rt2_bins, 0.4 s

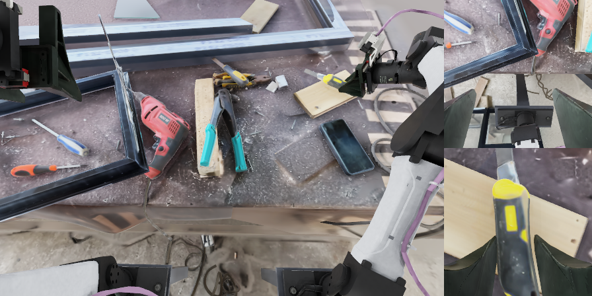R 557 -373 39, 52 64 -57, 79 -61 4, 39. L 275 275 316, 46 -1 -89, 2 -100 2, 87. Camera 52 1 570, 46 2 -89, 2 -100 -1

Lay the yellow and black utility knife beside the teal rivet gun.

0 129 129 147 125 123 126 154 128 128 128 128 128 128 0
